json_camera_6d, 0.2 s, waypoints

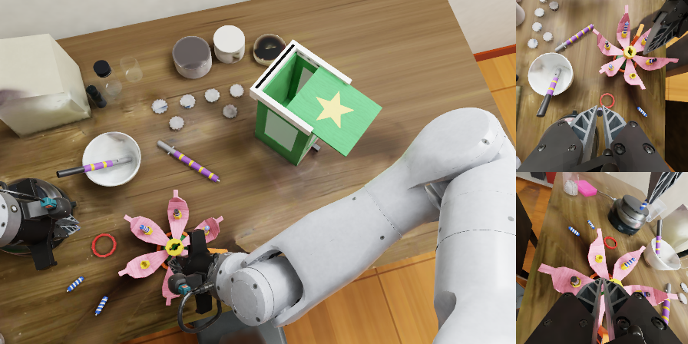R -159 170 767, -70 0 71, -9 -99 -8, 0. L -322 95 717, 23 16 96, 36 90 -24, 8. Camera 870, 4 -28 -96
{"right": {"position": [-0.159, 0.170, 0.767], "rotation": [-0.707, 0.120, -0.697, -0.086, -0.993, -0.084], "gripper": 0.000}, "left": {"position": [-0.322, 0.095, 0.717], "rotation": [0.903, -0.402, -0.152, 0.362, 0.902, -0.236], "gripper": 0.008}}

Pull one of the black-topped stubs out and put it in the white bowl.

{"right": {"position": [-0.159, 0.170, 0.767], "rotation": [-0.707, 0.120, -0.697, -0.086, -0.993, -0.084], "gripper": 0.000}, "left": {"position": [-0.329, 0.072, 0.724], "rotation": [0.927, -0.359, -0.105, 0.329, 0.916, -0.229], "gripper": 0.000}}
